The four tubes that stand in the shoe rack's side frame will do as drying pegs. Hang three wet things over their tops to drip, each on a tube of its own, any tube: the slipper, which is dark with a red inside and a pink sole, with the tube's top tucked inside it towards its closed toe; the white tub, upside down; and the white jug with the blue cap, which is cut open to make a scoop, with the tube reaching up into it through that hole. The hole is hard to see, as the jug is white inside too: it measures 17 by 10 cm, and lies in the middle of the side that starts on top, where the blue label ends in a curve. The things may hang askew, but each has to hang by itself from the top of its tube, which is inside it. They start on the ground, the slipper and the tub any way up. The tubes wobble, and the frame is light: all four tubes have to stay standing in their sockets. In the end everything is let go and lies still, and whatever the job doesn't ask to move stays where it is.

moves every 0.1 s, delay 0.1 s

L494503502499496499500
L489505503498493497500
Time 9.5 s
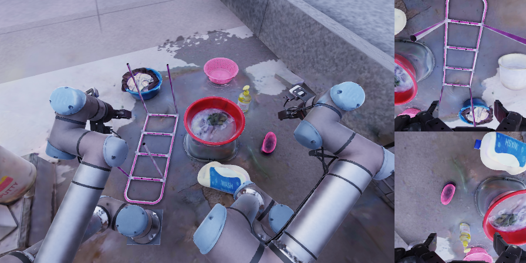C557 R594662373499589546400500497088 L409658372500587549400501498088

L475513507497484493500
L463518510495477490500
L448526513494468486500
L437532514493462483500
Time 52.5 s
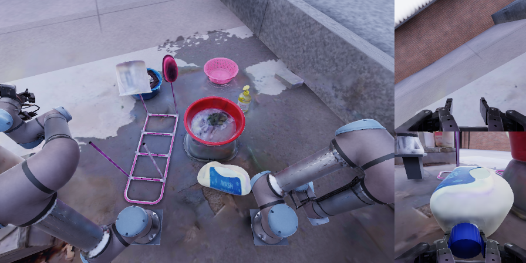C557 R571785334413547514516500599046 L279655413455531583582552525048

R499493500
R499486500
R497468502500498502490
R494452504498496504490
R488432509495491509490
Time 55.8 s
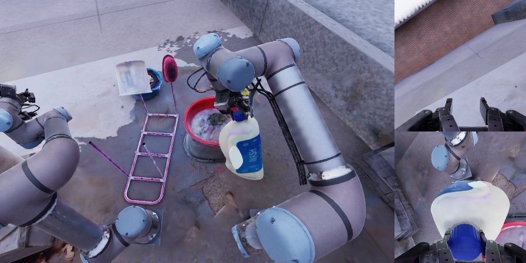C557 R534643360544590493412544520046 L279655413455531583582552525048

R392472537510466504490
R389478538513469508490
R387482539516472511490
R386484536519473514490
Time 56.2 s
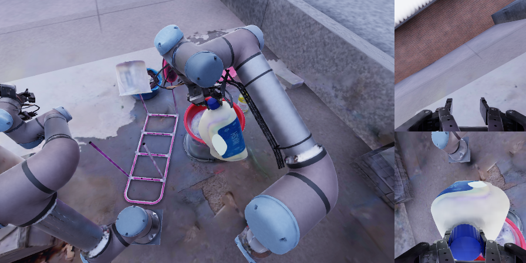C557 R509635370541590512409542497046 L279655413455531583582552525048

R384485533521474515490
R383486524523474517490
R382486516524473517490
R382488501525472517490
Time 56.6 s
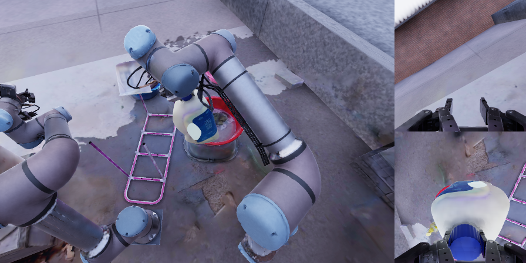C557 R482632379525590535407532483046 L279655413455531583582552525048

R383491488526471516490
R389495470526469515490
R394498455527469514490
R408500442525470512490
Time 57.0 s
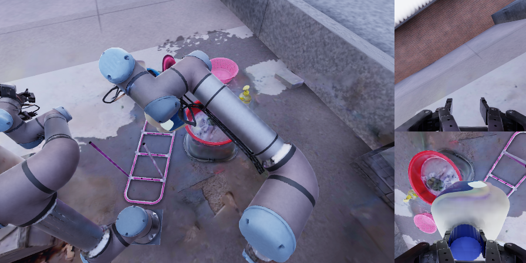C557 R453630379502582557409526466046 L279655413455531583582552525048

R420502435524472511490
R439503440519477508490
R455503448515482506490
R472502463510488504490
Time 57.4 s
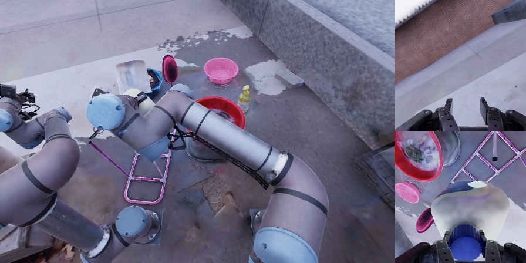C557 R433631365480568570417526451046 L279655413455531583582552525048

R484501476506493502490
R492500486504496501490
R497499492
R499499496
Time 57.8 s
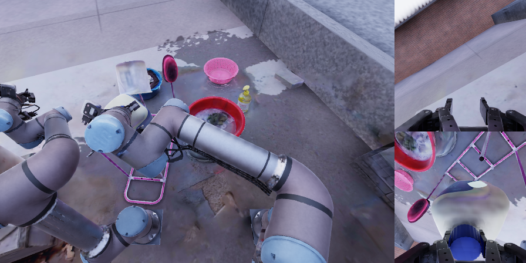C557 R427631359474563573420528447046 L279655413455531583582552525048

R500499497
R500499498
R501499498
R501499498
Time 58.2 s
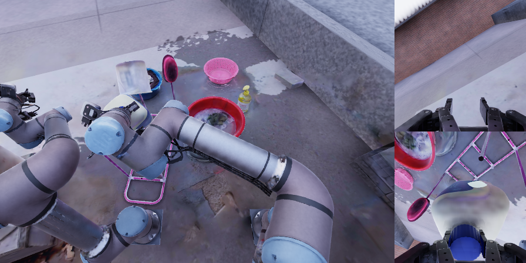C557 R427632358473562573420529446046 L279655413455531583582552525048

R501499498
R501499498
R500499499
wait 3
R503502496498500500490
R506504493496501499490
R514512485492502496490
R520519479489503494490
R523528475487504493490
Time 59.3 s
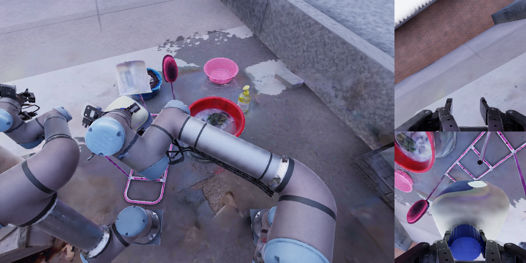C557 R428633356474565572421528446046 L279655413455531583582552525048

R524536474487504493490
R519546479489503494490
R514554484492502495490
R508559490495501497490
